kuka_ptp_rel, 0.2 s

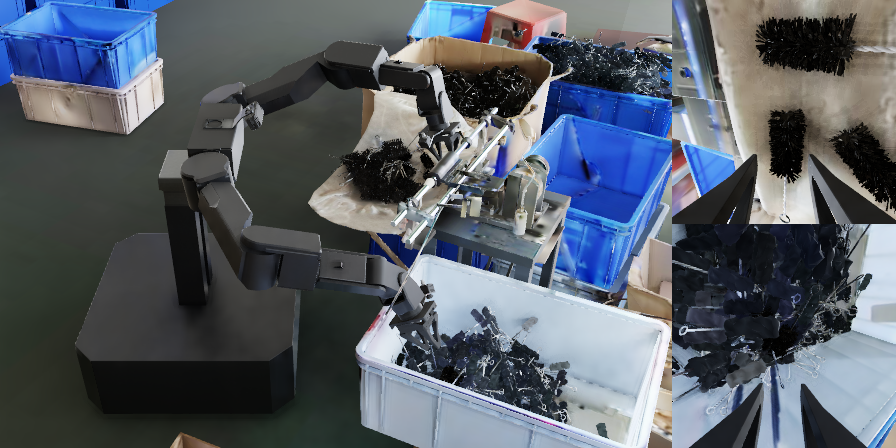R joints -97 67 110 -71 -39 34 38, 636 -544 -110, 52 -26 -81, 71 -39 58, 29. L joints 112 -2 -112 37 38 -75 -8, 728 23 49, 29 -18 -94, -81 48 -34, 39. Torso joints 299. Base. Camera 420 -1826 1095, 0 83 -56, 100 0 0

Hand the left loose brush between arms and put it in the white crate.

R: PTP_REL {A1 -1.77, A2 1.85, A3 -0.44, A4 -3.18, A5 -1.16, A6 1.27, A7 2.58}
R: GRIP(30.1)
L: PTP_REL {A1 -0.37, A2 0.25, A3 -0.01, A4 0.00, A5 -0.15, A6 0.20, A7 0.06}
L: GRIP(31.0)
SET_base({forward 0.0, left 0.0, turn_left -0.08})
